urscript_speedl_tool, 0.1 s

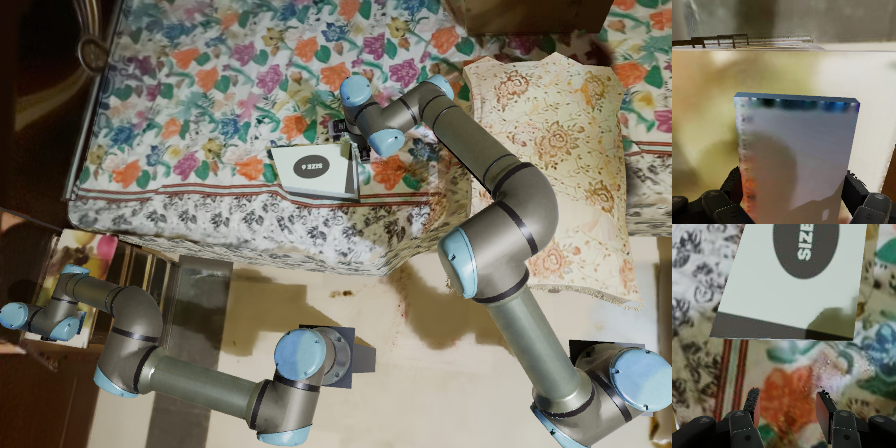R -216 1197 607, -12 99 -1, -7 0 100, 49. L -1331 1341 159, -34 94 4, -13 0 -99, 81. Camera 1372, -24 92 30, 97 25 0

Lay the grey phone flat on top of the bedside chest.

speedl(in_tool([0.000, 0.000, 0.000, 0.00, 0.00, 0.00]), a=5) # right
rq_move(114) # right
speedl(in_tool([0.007, 0.003, 0.013, 0.00, 0.00, 0.00]), a=5) # left
rq_move(139) # left
